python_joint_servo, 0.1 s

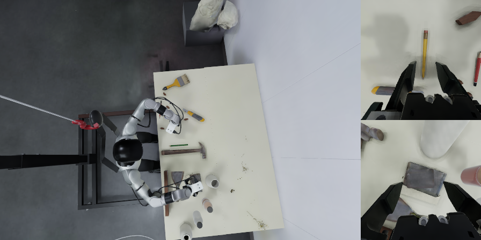R joints -70 -64 38 24 57 70 19, 368 -246 68, 46 15 -87, 31 -95 0, 81. L joints -87 69 -86 2 -3 -1 -71, 278 182 28, -3 1 -100, -80 59 3, 39. Camera 283 -45 1360, 3 18 -98, 99 -11 1
right.servo_j([-1.215, -1.109, 0.659, 0.414, 1.000, 1.219, 0.329])
right.gripper.move(0.081)
left.servo_j([-1.521, 1.212, -1.505, 0.043, -0.056, -0.024, -1.237])
left.gripper.move(0.039)

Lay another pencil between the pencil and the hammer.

right.gripper.move(0.082)
left.servo_j([-1.484, 1.175, -1.521, 0.077, -0.028, -0.011, -1.178])
left.gripper.move(0.038)
